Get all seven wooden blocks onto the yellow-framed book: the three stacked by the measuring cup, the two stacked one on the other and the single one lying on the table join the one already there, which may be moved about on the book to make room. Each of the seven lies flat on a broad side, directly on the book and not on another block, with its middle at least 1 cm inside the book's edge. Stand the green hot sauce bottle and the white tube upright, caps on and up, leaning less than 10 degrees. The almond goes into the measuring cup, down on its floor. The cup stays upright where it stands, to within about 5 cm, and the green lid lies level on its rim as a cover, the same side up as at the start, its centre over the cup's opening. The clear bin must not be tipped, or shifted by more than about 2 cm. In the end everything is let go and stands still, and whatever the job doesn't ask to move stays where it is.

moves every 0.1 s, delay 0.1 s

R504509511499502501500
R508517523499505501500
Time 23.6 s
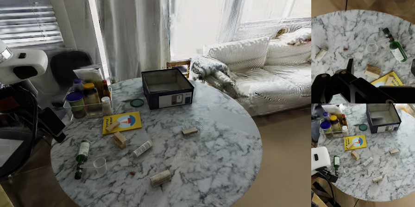C535 R430579326508599514409502542089e322499255

R513525534498507502500
R516529542498508502500
R517531545498509502500
R516524537498508502500
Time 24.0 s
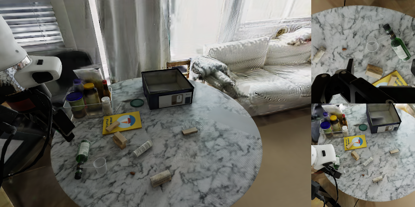C535 R433587335508599512412501547089e330494261

R518522537498508502500
R519521538498508502500
R521523542498509502500
R518520536499508502500
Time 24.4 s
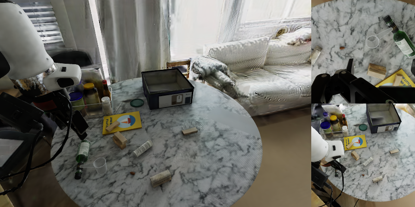C535 R437594344506599509415501553089e340489272

R519522537498508502500
R519523539498509501500
R520525543498509501500
R517521537499508501500
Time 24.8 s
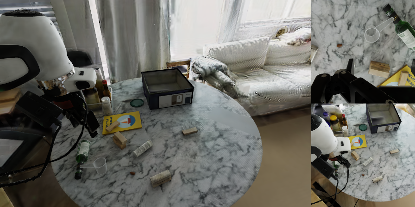C535 R441601353505600506419500558089e349486283

R518523538499508502500
R520524539499509502500
R521526543499510501500
R518522538499508501500
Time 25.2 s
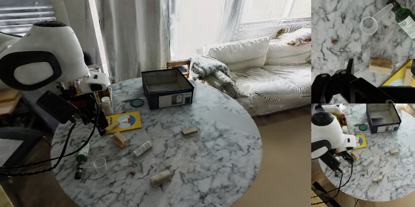C535 R444607361503600505422499563089e357486293

R518524539498508501500
R519524541499508501500
R520526544499509501500
R518522538499508501500
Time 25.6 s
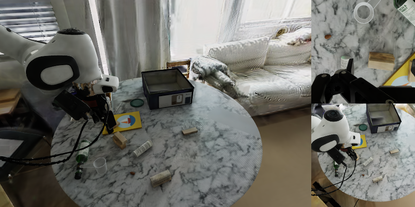C535 R448615371501600502427500568089e365489306

R517527536499508501500
R517529534499508500500
R516529533500507500500
R514527530500507500500
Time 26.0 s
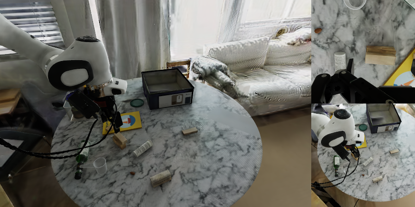C535 R451621378500600500430500572089e371492315

R512520525500505500500
R510517519501504500500
R508515515501504500500
R506513512501504499500
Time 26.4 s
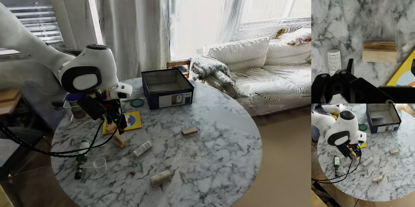C535 R454629383499600499433500574089e376497323

R505512510501503499500
R505511510502503499500
R504510510502503499500
R504509509502503499500
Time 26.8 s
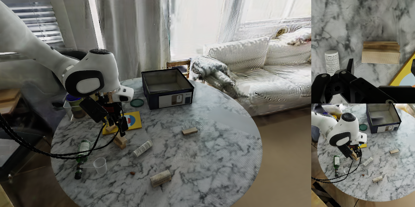C535 R454632384499600498433501574089e377498325

R504509509502502499500
R504506509502502499500
R504504508
R504501508
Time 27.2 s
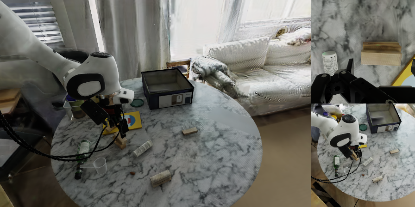C535 R454635384499600498433501575089e378499327

R504500507502502500500
R503499507502502500500
R503499507
R503499506
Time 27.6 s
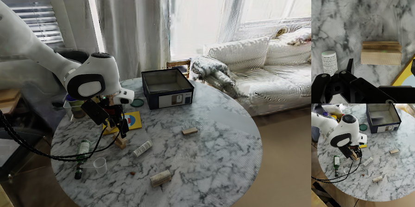C535 R455635385499600498434501575089e378500327

R503500506
R503500506
R503500506
R503500506
R503499506
R502500505
R502500503
R501500502
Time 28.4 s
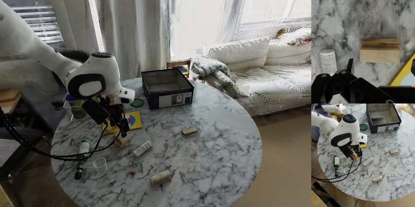C535 R455635386499600499434500575089e379500327

R501500502
R501500501
R501500501
R501500501
R501500501
R501500501
R502500501
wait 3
R501508501
R501515501500501500500
R501518501
